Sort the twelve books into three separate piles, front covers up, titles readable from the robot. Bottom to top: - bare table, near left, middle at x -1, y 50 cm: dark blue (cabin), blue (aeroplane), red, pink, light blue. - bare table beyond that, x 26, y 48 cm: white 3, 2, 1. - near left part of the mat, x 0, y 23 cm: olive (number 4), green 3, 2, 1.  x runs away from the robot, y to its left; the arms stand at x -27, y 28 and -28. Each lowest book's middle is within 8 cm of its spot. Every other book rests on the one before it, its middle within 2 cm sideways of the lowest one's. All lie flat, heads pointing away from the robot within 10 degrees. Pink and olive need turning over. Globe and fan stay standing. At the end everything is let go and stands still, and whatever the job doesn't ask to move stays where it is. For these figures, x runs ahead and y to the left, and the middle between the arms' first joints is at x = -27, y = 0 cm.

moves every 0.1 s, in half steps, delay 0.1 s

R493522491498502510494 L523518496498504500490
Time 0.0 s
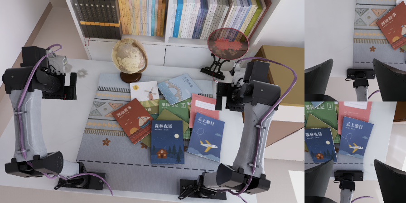C560 R577665343501589546600502494087 L414664349502588547600501496087

R486544484499502518494 L548536492498510500490
R480556476500502526500 L565548484496512499494
R481528479505502521500 L543528483
R475524478508502524493 L542526480500504500489
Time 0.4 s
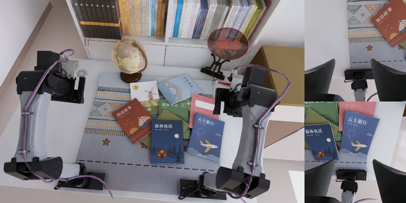C560 R576676340494591541599510492082 L423672348507590544599499487077

R473530479508504528493 L548534481500504500489
R470544471505504533500 L561546476498508502494
R475528482506502525500 L539532482
R470526483506502525494 L537532482500502502489
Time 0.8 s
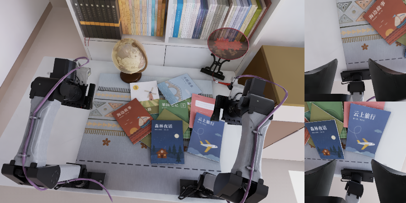C560 R573684336484590540597522489075 L433678346509591542598499480067

R468528483508502528494 L543536483500504500489
R465538476505502533500 L558546477498508500494
R472522485506502525500 L537532482
R468518487508500526495 L539532484498502500489
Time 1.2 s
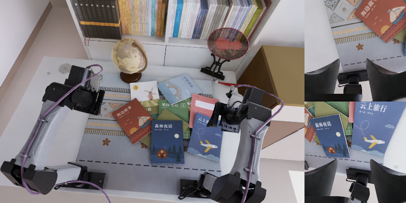C560 R570692332473588539593535487069 L442686343512591539596499474054

R466520486508500528495 L547534485500504500489
R463530478505502531500 L560544481498508502494
R471518489506500523500 L537532486
R470514487506500525500 L538532488500502502491
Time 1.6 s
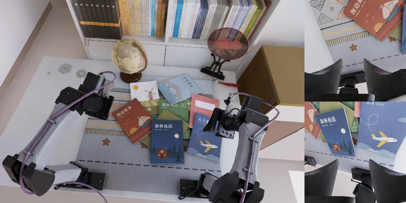C560 R566698328463585537588545484065 L450691341514592537595498468046

R468516487508498528500 L548540492500502502491
R463524480505498531495 L563550486495506503494
R471512489509496522500 L540540490495502503500
R471510489509496522494 L540540490495500503491
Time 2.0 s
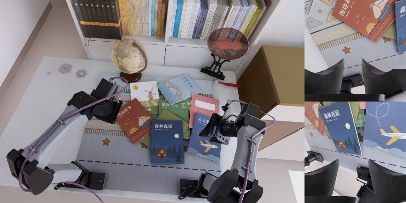C560 R562703325453581535581555481061 L459697339516592536593498462037

R470514485508496524500 L548540490497502504491
R465522476505496529500 L565550486495506503495
R474510488507496521500 L540540488495502505500
R476510488507496521500 L540538488495500505492
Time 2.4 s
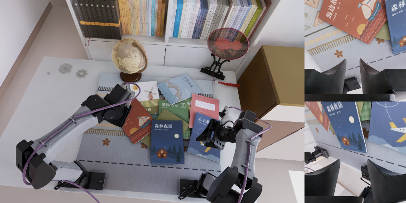C560 R558707320444576533574564480058 L469703337518593533590498457028

R474514484504496525500 L551538488497502504492
R470524475499496530500 L568546483497506504495
R476514484502496523500 L543536487
R478512484502494523493 L541534484497500504492
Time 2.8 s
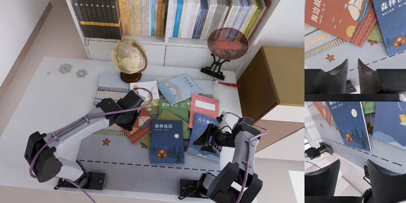C560 R554712317435570529567571478058 L479708335519593530588498453020

R477514478500494524493 L549534484499500504493
R473522469495494530500 L565542476497504504500
R479514480501496520500 L545532485
R488502496506498511500 L549522488500500500494
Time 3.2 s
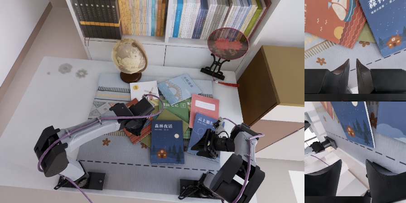C560 R551716312427564523559576475051 L487715330518595527586499449014

R495494505509500508500 L559520485502502498494
R495492505509500506500 L572524479502504500500
R495494505507500505500 L557516487
R495494505507502505500 L548508492504498499494
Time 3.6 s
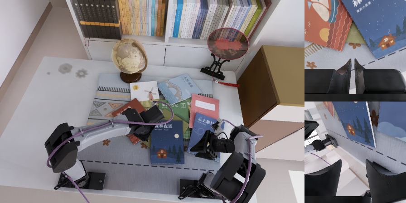C560 R551716312426563524559577477051 L495720326517595525584499446006

R497494504505502505500 L543504495505498497494
R498496502 L546504493505500497500
L539504494
L533502497
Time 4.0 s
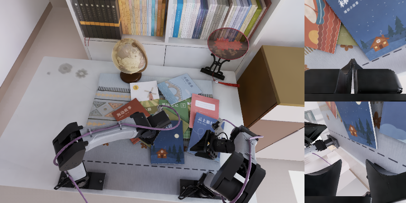C560 R550715312425561526557579478051 L500722323517595524583499444000

L530500501505498497500
L528498501
L528500501
L528500501505500497500
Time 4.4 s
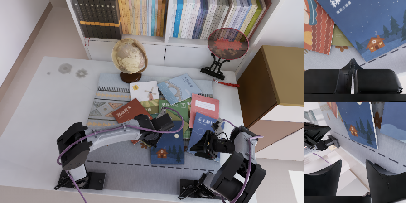C560 R550715312425561526557579478051 L503723321517595524583499444000

L528500503
L522496504
L517494507
L515492509
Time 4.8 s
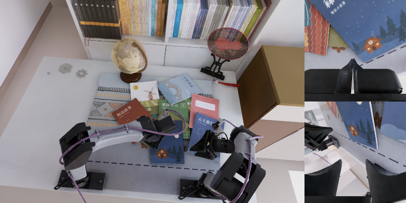C560 R550715312425561526557579478051 L505724321518595524582499443000

L515492509
L515492509
L515494509
L509496506
L505498505
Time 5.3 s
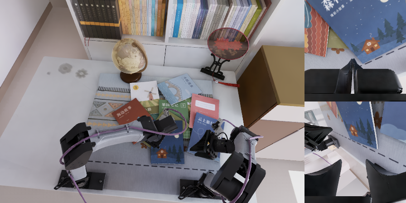C560 R550715312425561526557579478051 L506723321519595526583499444000

hold
hold
hold
hold
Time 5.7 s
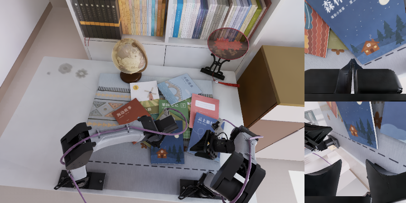C560 R550715312425561526557579478051 L507723322519595526583499444000

R495530503499500496500 L498520498
R489560506497502491500 L499542496
R483572505493502491500 L491558490
R476564500487504496500 L474572484494500511500
R476554500486504498500 L474566486492500511500
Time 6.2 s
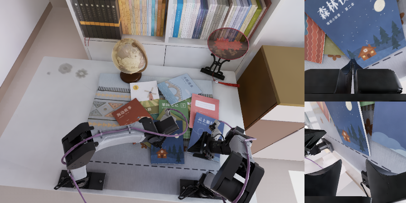C560 R549726314429565528562576481051 L509728322522594528583497444000

R476546500486504500500 L476554488494500509500
R480540501486504502500 L478546488495500507500
R484532499488504502500 L478544488495500507500
R486528498489502502500 L478544488495500507500
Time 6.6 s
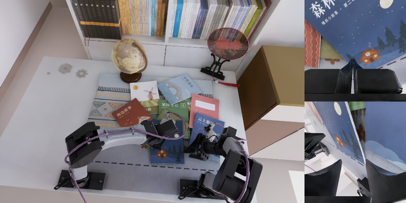C560 R546732314430566527563575478051 L509734322521594527583497444000

R488524498491502503500 L478542488495500507500
R488522500491500503500 L476538488495500507500
R490516498491500503500 L476532488495500507500
R490514500493500503500 L478530488495500507500
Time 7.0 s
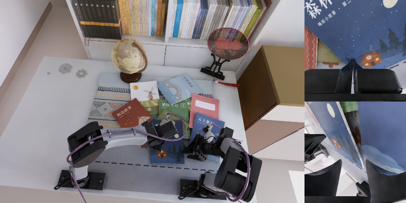C560 R545735314430566526562575476051 L509737322521594527583498444000

R490516500 L482530489495500505500
R488518502 L482530487495500507500
R490514498 L478528486495500507500
R493512495494498499500 L478524486495500507500
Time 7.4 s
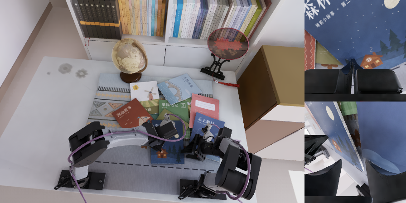C560 R544736316429565528561576476050 L510739322521594527583497445000

R495514493494498497500 L478520486495502507500
R495514493494498497500 L478520488495502505500
R497514491494498497500 L478520486495502505500
R499514492494496497500 L478520486495502507500
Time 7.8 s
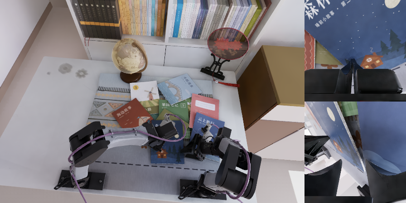C560 R543736316429565528560576475050 L510739322521594527583497445000

R499514492494496497500 L478520486495502507500
R499514492494496497500 L480520489495502507500
R499510492497496495500 L478520488495502507500
R499506492497496495500 L480520489495502507500
R488504496497496495500 L482520487495502507500
R480506501497496495500 L484520487495500507500
R470504507 L484520487495500507500
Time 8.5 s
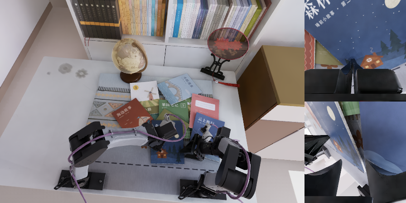C560 R542736316429565526561576477050 L510739322521594527583497445000

R466502511494502497500 L486520488495502507500
R470492507497502506500 L486518488495502507500
R478482500500502514500 L488518488495502507500
R480470499504500523500 L488520488495502507500
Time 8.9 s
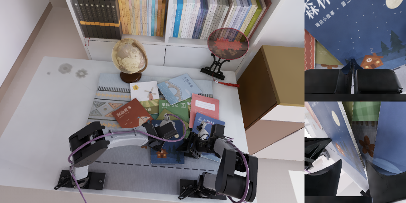C560 R538736317429566526562575477050 L509739322521594528583497445000

R478456500511498530500 L488518488495502507500
R479452503518496537483 L488518488495502505500
R481452505524494540483 L488518488495502505500
R481462505524492538473 L488520488495502507500
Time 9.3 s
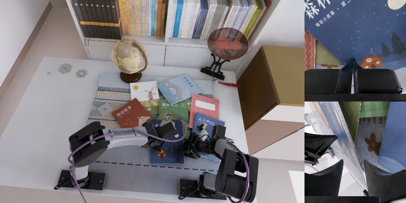C560 R537733317423556529553583481034 L509739322521594528583498445000

R481470503524492536482 L488518488495502507500
R485480504521494532474 L488516488495502505500
R489486506520496526483 L486514488495502505500
R491484507515496521491 L484508487495502507500
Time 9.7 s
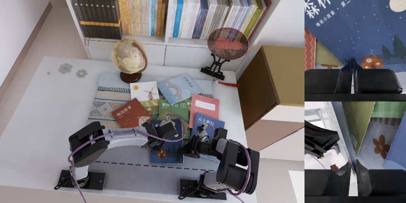C560 R536732317416545530545589492008 L509739323521594528583498445000

R491476505505500517493 L482500487495502505500
R491460505505502519494 L480470487495502505520
R491446507504502523494 L482440487495502503520
R494450511507502519495 L491440492496502501514
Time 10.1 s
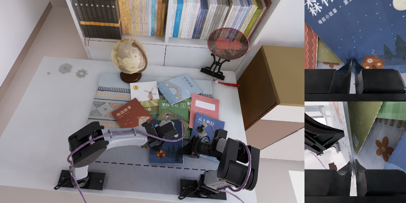C560 R535730315413539530539592494005 L506737321516595526583501445019

R501450518510502516500 L510426500499502492514
R508446524514502512500 L518410503502502490513
R510438528518502511500 L521392506502502486520
R511436532525502510497 L525382508505502483513
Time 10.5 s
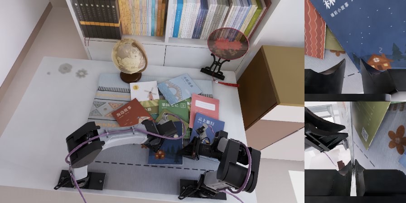C560 R534725313411535528533594489005 L504730320511597524583504445037

R518432529524502512497 L523382508505502483520
R522426528524504516497 L519386505505502485513
R528428529530504517497 L517388505502502486520
R529434531532504515497 L513388504502502486513
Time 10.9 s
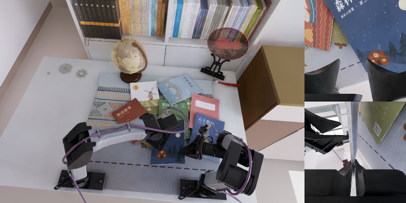C560 R536715312408529528525596484004 L505717321512596524583503445062

R525456532535504508497 L515412505505502485507
R519478535536504500497 L512440502504500487500
R513488533529504499497 L506458501502500490500
R510486528518506503497 L504462501502502490500
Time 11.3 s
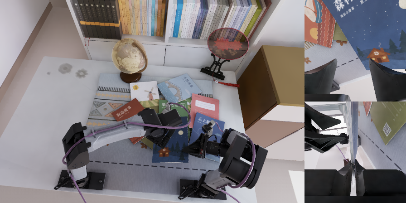C560 R538711313407524529523597494004 L506710321514596524583502445069

R510486528513506504497 L508462501502502488500
R510484528512508504497 L506464501502502490500
R508486524510506504497 L504466501502500490500
R504490515506504503497 L502474500501500492500
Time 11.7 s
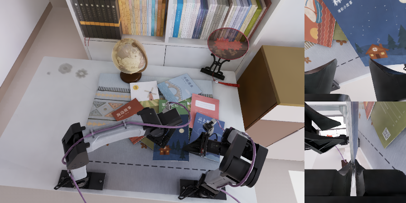C560 R539710316408521532522598498004 L507707321517595525583500445069

R501494506 L500488498
hold
L500504500
hold
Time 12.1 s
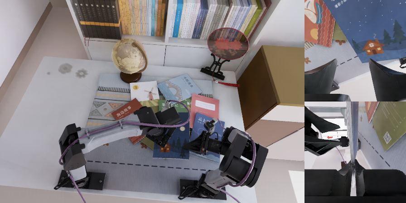C560 R539709317408520533521598499004 L507705321519595525583498444069

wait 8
L500504500
L500504500
L500504500
hold
hold
R491496515497492495497 L493478515509504495500
R481490527495484491497 L485452530516508490500
R476484533493480491497 L481436540520510487500
R464480535489480494497 L478412549528510480500
R455484539489478492497 L477398553530512477500
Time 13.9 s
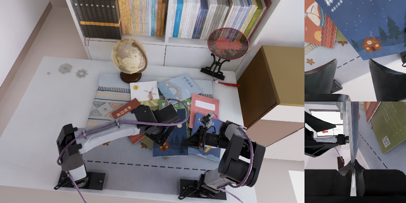C560 R536708322406525523527596504004 L506700324524593529580498440069

R454484535487482494497 L478404547530510479500
R444486533483482493497 L479408543530510481500
R435490536483482493497 L477412539530510481500
R431490537483482493497 L477412539528510480500
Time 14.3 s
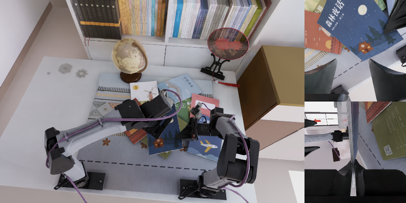C560 R527708329406532510532594510004 L504688330535586538576497435069

R427492535481486495497 L476408537528510480500
R423498534483488495497 L478408533528510480500
R420498531485488495497 L479410527526512478500
R419498527482490497497 L480408521526512478500
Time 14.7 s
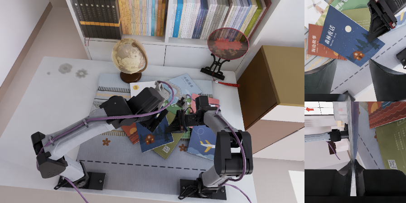C560 R514708335406535499535593511004 L502676335545577546573499431069

R417498527484492497497 L479408517524514478500
R415498525486494498497 L482408511524514476500
R415500525488496498497 L482408509522514475500
R413502522488500498497 L483408503522514475500
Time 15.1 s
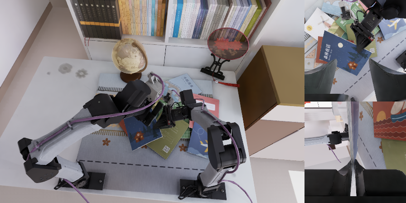C560 R500709339407536492535593513004 L500665338555566551569499427069

R414502520487500496497 L483410503522514475500
R414502518487502496497 L482410497522514475500
R412504520490504498497 L481408495522514475500
R412504520490506498497 L481408493522514475500
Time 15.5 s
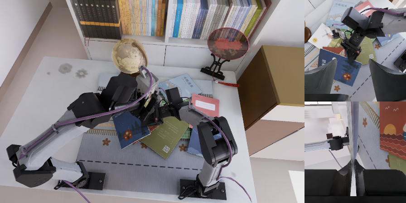C560 R486710342407536490535593513004 L498653338565554553564499423069

R412504518488508498497 L485432493515510482500
R410506518490508498497 L489458494510506489500
R410504518492510499497 L495478495505504493500
R408504517494510499497 L494484499505502495500
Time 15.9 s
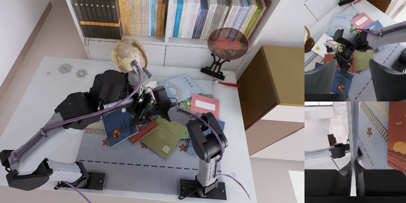C560 R472712344407535489534593510004 L497646338570547554561500421069

R408504517494512499497 L492486499505502495500
R408506519496514499497 L492486499505502495500
R408506519496516499497 L492490497
R406506519496518501497 L494496497
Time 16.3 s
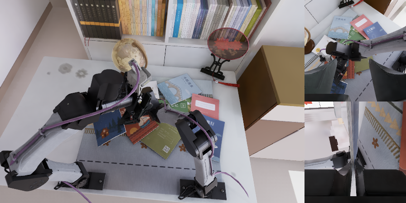C560 R457713345407535491534594508004 L497643338571544554560500420069

R406506519498518502497 L498506500
R404506517498520502497 L500512502
R404504517498520502497 L502512502
R404504517500522502497 L500506502
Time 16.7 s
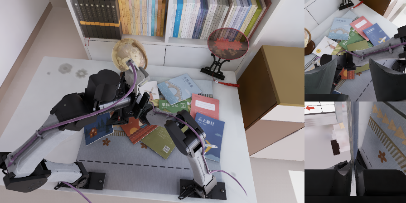C560 R443716345406535495534594505004 L496644338572544554560500420069

R404502517501524504497
R404502515501524504497
R404502515501526504497
R405502513501526506497
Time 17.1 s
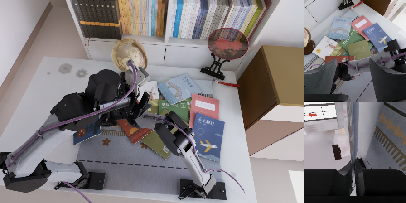C560 R429718344406534501534594502004 L496644338572544554560500420069

R403502510503528507497
R405500511503528507497
R405500509503530507497
R406498507505530509497
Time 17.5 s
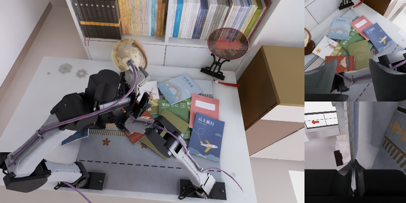C560 R414721342406533509534594500004 L496644338572544554560500420069

R412498506503530509497
R436494510503526509497
R447492512503524509497
R453492513505524507497
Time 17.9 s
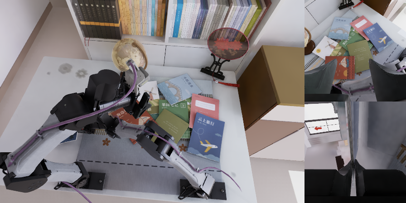C560 R403724339407532515532595498004 L496644338572544554560500420069

R455490513505522507497
R460492512505522507497
R465492506503518507497
R469492505503516507497
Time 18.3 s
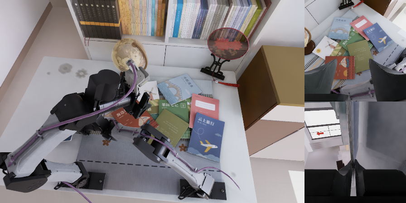C560 R398724339407531521531595498004 L496644338572544554560500420069

R473490506503516507497
R474490508503514507497
R474490508503514507497
R475490506503514507497
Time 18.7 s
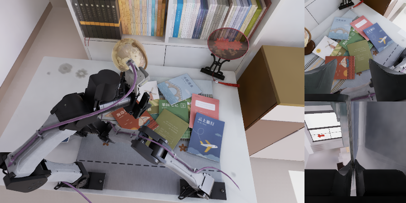C560 R395725338408530524530595497004 L496644338572544554560500420069

R481490507501512504497
R485488508501512504497
R488486510503510507497
R488484510503510507497
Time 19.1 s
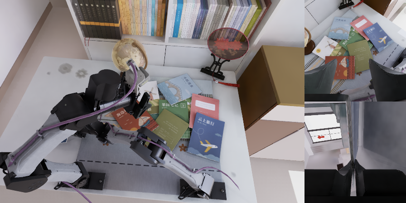C560 R394726338408531525531595496004 L496644338572544554560500420069

R489486508503510507497
R488484510503510507497
R491486507503508507497
R493490505501504504497
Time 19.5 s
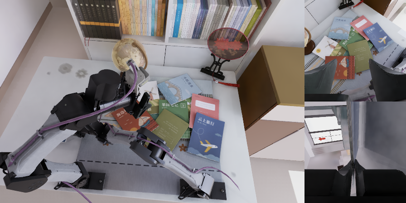C560 R393725339409529528529596496004 L496644338572544554560500420069

R497494504
hold
hold
hold
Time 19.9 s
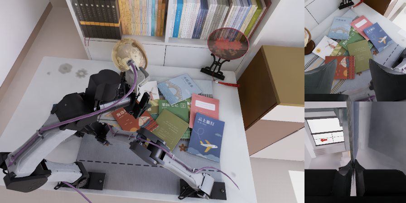C560 R393724339409528529528596496004 L496644338572544554560500420069

R500524500
R500546500502500500497
R502560500
R504566499
R504548499499500494514
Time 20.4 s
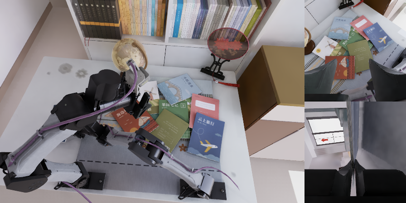C560 R392731339408527530527596497004 L496644338572544554560500420069

R506530499497500493509
R504522499492500485514
R504524499488500476506
R504524501485502469508
